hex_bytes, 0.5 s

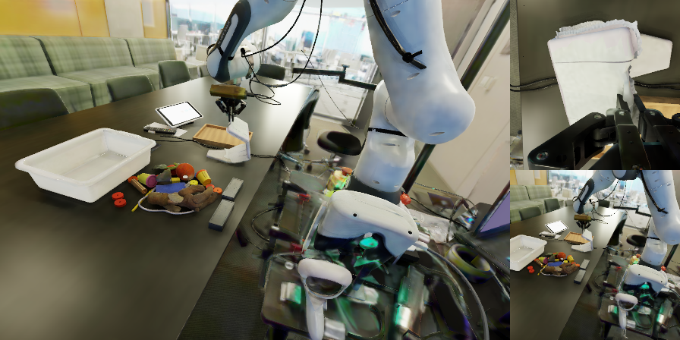R -55 340 969, 7 97 23, -99 5 10, 10. Camera 560, 8 52 85, 99 -15 0

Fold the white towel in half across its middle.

80397E7D17DE7F183FFF1
